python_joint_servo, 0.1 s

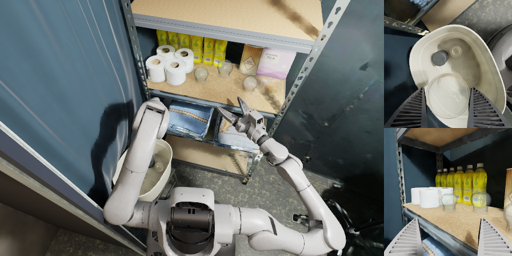R joints -76 -67 35 -141 83 -23 -4, 550 -145 690, 82 56 -4, 56 -83 -1, 112. L joints -93 -19 -173 -106 -134 24 -32, 457 288 394, 0 21 -98, -74 -66 -14, 87. Camera -182 -8 1538, 56 3 -83, 6 -100 1
right.servo_j([-1.321, -1.170, 0.609, -2.458, 1.445, -0.395, -0.064])
right.gripper.move(0.112)
left.servo_j([-1.620, -0.336, -3.027, -1.843, -2.346, 0.412, -0.564])
left.gripper.move(0.087)

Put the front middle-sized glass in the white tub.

right.servo_j([-1.124, -1.305, 0.371, -2.393, 1.477, -0.300, -0.131])
right.gripper.move(0.113)
left.gripper.move(0.082)
